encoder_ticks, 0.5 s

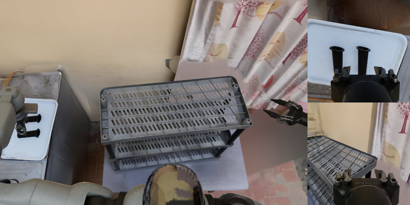R joints -141 13 115 88 66 -16 -74, 419 -443 603, 58 74 -34, 79 -61 0, 63. L joints 87 21 -22 -79 -13 3 69, 372 676 357, -3 21 -98, -99 -15 0, 63. Camera -48 53 1510, 45 -1 -89, 2 -100 2
447,2193,3355,3048,2795,1868,1210,63,3041,2286,1794,1149,1901,2081,2828,63

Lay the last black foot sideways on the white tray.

447,2193,3355,3048,2795,1868,1210,63,3035,2314,1816,1149,1872,2071,2821,63
